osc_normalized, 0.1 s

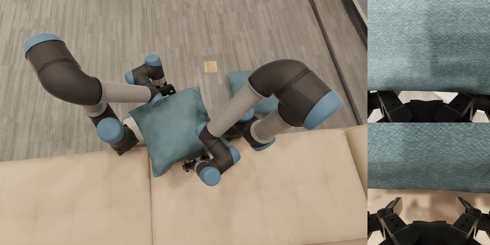R -181 -61 467, 36 14 -92, 28 -96 -3, 85. L 183 47 464, -40 -9 -91, -29 96 3, 85. Camera -294 10 1534, 30 -5 -95, -15 -99 0

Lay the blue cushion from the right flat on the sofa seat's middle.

[-0.017, -0.006, -0.001, 0.000, 0.000, 0.000, -1.00, -0.019, -0.003, 0.008, 0.003, -0.007, 0.003, -1.00]
